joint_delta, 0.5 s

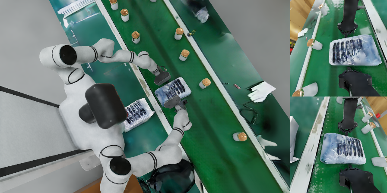R joints 49 112 -132 -31 -99 -31 91, 445 -83 14, 34 36 -87, 93 4 37, 0. L joints -42 -117 114 37 126 35 -102, 440 83 11, 37 -33 -87, -93 -3 -38, 0. Camera 141 -155 1223, 9 17 -98, 88 -47 0

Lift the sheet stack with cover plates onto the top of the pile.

R503503498503497503507500 L493498504496501498491500
